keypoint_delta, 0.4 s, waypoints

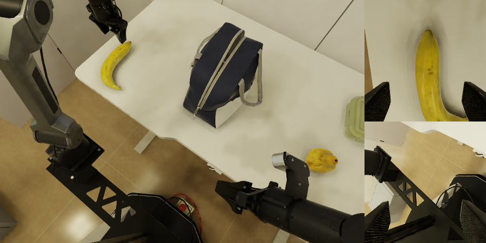R 104 468 60, -60 70 39, 75 66 -4, 69. L -221 557 562, 5 100 0, 81 -4 -58, 69. Camera 657, 0 91 41, 100 0 0

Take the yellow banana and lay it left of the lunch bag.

done
